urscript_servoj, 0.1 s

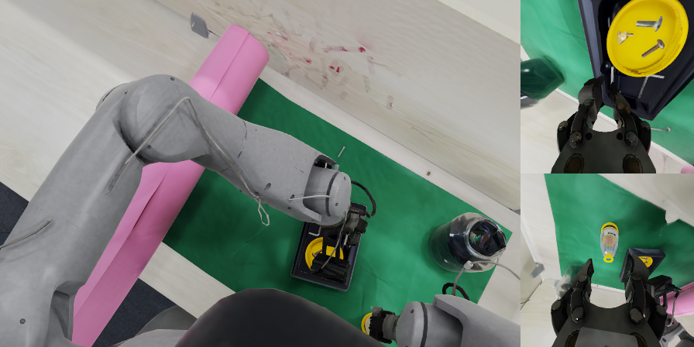R joints 46 -72 -67 -125 -116 -27 -17, 277 -166 139, 0 0 -100, -38 93 0, 55. L joints -4 -80 41 -79 93 -22 5, 409 -21 41, 11 -39 -91, -24 88 -41, 9. Camera 175 44 1019, 23 15 -96, 56 -83 0
servoj([0.8050, -1.2604, -1.1611, -2.1883, -2.0208, -0.4713, -0.2891]) # right
rq_move(139) # right
servoj([-0.0710, -1.3972, 0.7102, -1.3727, 1.6171, -0.3918, 0.0808]) # left
rq_move(237) # left

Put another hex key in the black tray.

rq_move(137) # right
servoj([-0.0515, -1.4078, 0.7188, -1.3497, 1.6273, -0.3814, 0.0828]) # left
rq_move(239) # left
